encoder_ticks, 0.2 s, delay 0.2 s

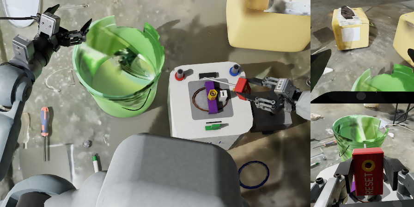R joints -48 15 -3 102 49 6 -50, 424 -167 437, 28 88 -38, 96 -26 11, 40. L joints 79 -46 -52 -121 -46 36 10, 534 322 519, 92 -27 -30, -28 -96 0, 101. Camera -5 9 1450, 32 5 -95, 16 -99 0
1502,2217,2010,3212,2609,2119,1481,40,2949,1522,1459,671,1524,2455,2160,101

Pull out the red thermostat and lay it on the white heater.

1384,2517,2259,3080,2448,2048,1388,0,2949,1522,1459,671,1524,2455,2160,101
